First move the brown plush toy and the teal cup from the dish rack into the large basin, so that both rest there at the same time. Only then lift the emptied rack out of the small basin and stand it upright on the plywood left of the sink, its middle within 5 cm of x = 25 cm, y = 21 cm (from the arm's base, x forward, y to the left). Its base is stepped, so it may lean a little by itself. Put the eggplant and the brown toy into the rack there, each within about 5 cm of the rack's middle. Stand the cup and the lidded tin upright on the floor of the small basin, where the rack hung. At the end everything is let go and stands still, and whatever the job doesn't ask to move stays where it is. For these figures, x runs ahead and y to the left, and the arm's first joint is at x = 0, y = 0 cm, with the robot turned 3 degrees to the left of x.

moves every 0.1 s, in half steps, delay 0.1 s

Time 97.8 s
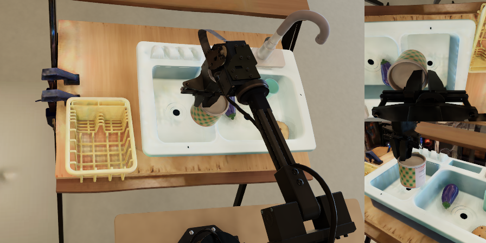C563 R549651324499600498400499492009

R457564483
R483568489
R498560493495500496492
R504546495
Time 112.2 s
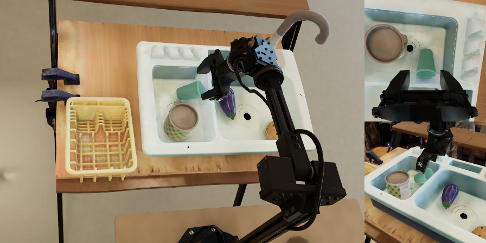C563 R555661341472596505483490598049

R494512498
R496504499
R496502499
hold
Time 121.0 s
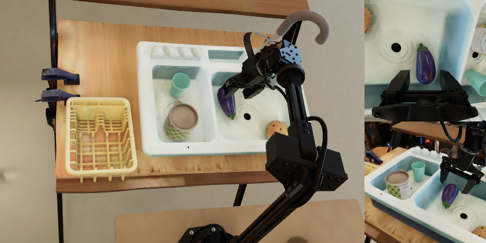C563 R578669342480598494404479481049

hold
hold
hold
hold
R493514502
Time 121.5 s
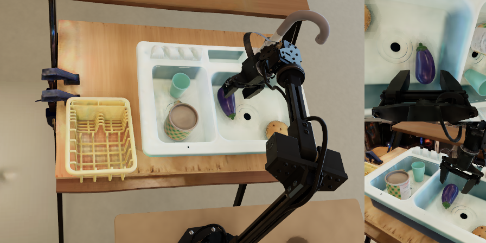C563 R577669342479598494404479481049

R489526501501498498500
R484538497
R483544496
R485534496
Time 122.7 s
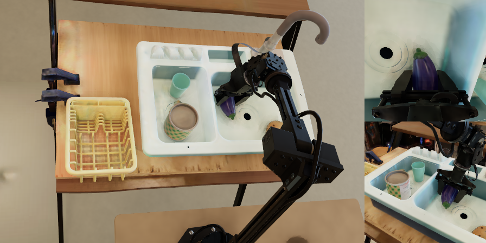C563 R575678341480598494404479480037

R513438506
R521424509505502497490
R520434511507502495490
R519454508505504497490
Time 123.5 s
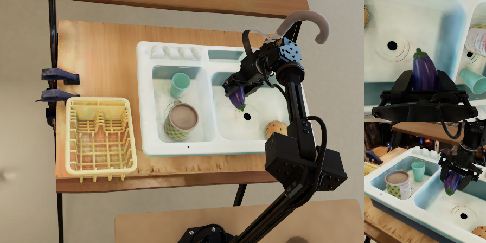C563 R576667342478597493405477479037

R509490502
R509490502
R509492502
R504496501
hold
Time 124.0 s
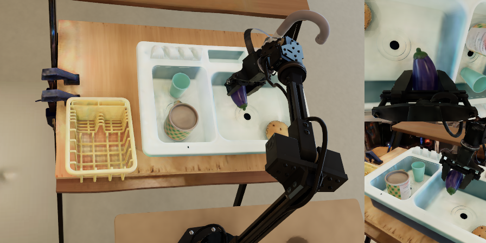C563 R577666342479598493405478479037

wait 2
R500480500501490498490
R501464498503482500490
R481454492507468498490
R461454481510458498490
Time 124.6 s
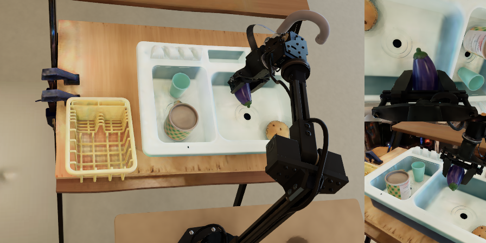C563 R577661341480598493406479473037

R446468477510452498490
R438488476510450498490
R419504463507454495490
R400506453507456495490
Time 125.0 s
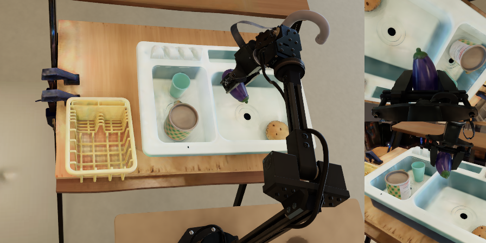C563 R569655338485599495418484446037

R382502446507452495490
R377502442507450495490
R375504441505450497490
R377504439505450497490
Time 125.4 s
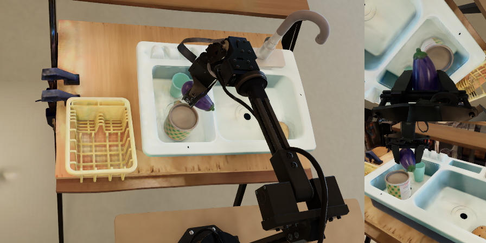C563 R550655330490599496435490425037

R383506442505452494490
R385506441505452494490
R396514447503440493490
R407520453503430490490
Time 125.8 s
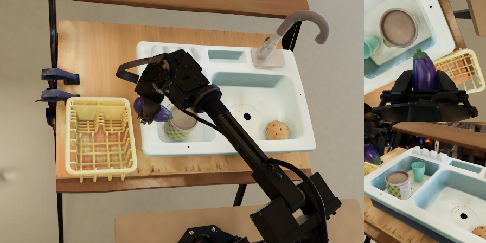C563 R525655319495600498466496406037

R414552457502442491490
R414574457502458494490
R444592465498466493490
R469598475496472492490
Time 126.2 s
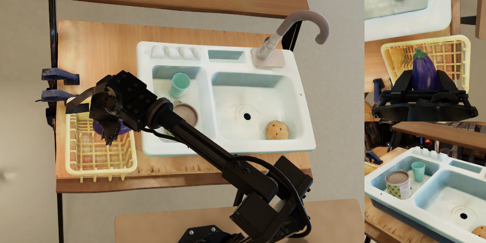C563 R508664312498600501499501400037

R490586484496480492490
R500572490497486495490
R502550491497492497490
R505540491497494495490
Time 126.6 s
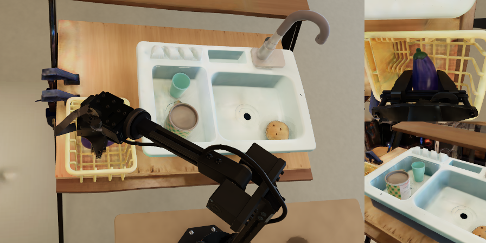C563 R505677311500600501508501400037

R503526493498496496514
R503516493497496497508
R502510491497496497506
R502510494
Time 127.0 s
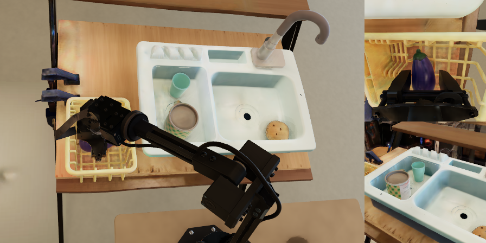C563 R505680311501600501509501400045

R502510494
R503510493
R502508494
R501506496
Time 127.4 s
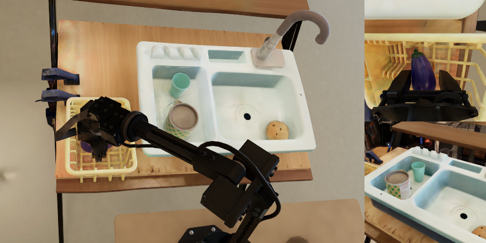C563 R506681311502600500510500400045

R500504497
hold
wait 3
R500480500500502500500
R500462500502504501500
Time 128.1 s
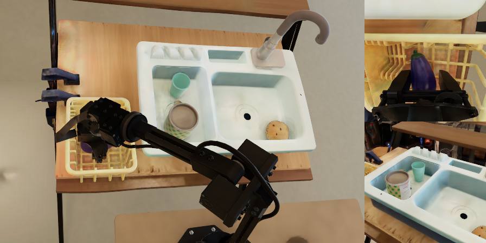C563 R506681310502600500511500401045

R515428507500512503500
R528398513502516504500
R561402523505522507505
R591420530505528507505
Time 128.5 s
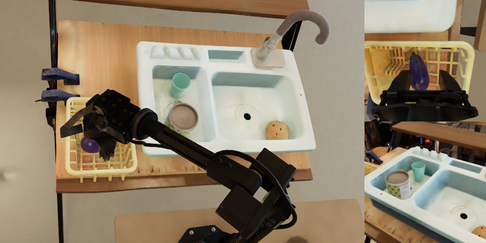C563 R509672309506600497509497400045

R617452533502534504500
R628478529500534503500
R632490527499530502500
R632492527500526503500
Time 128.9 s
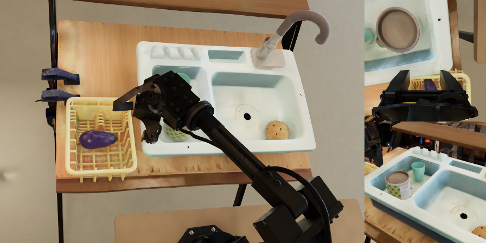C563 R532662316503600500489500401049

R631494526500526503500
R632496524500526503500
R631496523500526503500
R633498522500526503500
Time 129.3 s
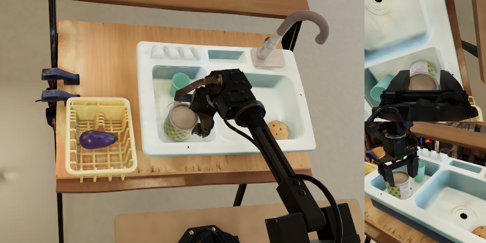C563 R558661321502600498477499403049

R631498526500526503500
R631496526502526501500
R621498525502524501500
R606500518500522503500
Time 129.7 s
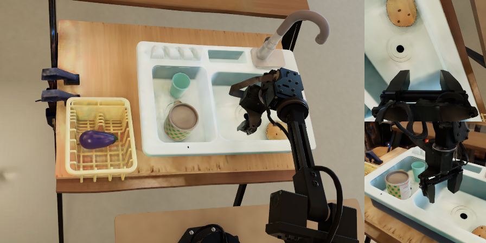C563 R583662325502600499465499406049

R588504515500520503500
R578508514500522503500
R552528509500518503500
R530548504499514502500
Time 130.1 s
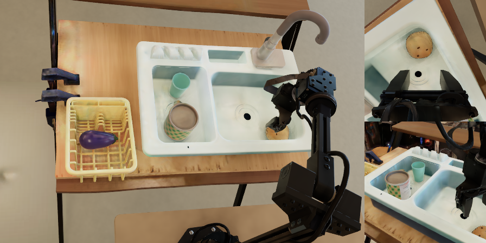C563 R598663327501600498456499410049

R512542502500508500500
R504530498
R501516496
R503504497
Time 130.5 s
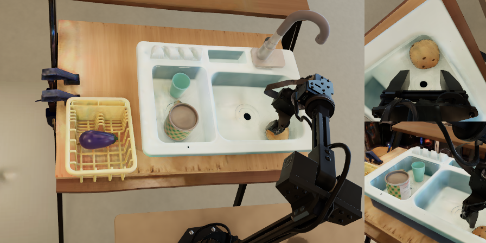C563 R602670328501600499452500412049

hold
hold
hold
hold
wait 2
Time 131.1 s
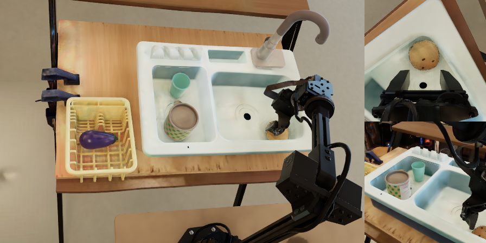C563 R602670328501600499452499412049

hold
hold
R500514503
R502530504
R500540500
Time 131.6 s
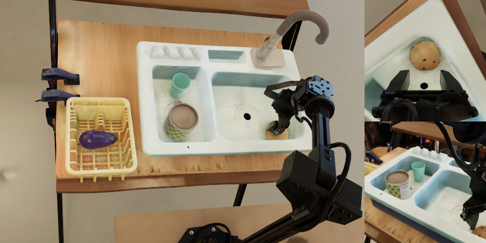C563 R602670328501600500452500412049

R499544494
R499536494
R498530496
R499512502
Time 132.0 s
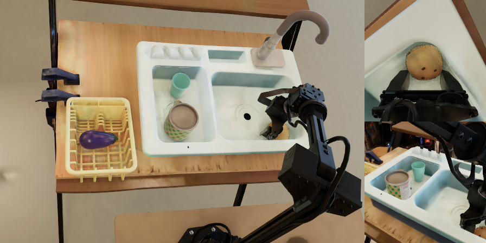C563 R602678328501600499451500413049

R500500503500498500500
R500498503501498498489
R500498503501500498489
R499498502500500500493
